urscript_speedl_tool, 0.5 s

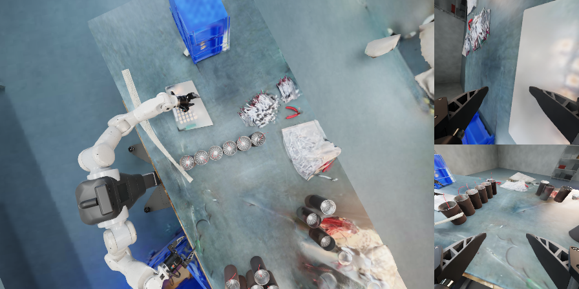R -166 1038 -512, 61 59 53, 67 -3 -75, 82. L -157 1242 386, 67 70 23, -59 70 -40, 82. Camera 1333, 0 100 5, 100 0 0

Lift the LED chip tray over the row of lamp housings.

speedl(in_tool([0.000, 0.000, 0.000, 0.00, 0.00, 0.00]), a=5) # right
rq_move(0) # right
speedl(in_tool([-0.314, -0.043, -0.045, -0.33, -0.49, 0.74]), a=5) # left
rq_move(0) # left
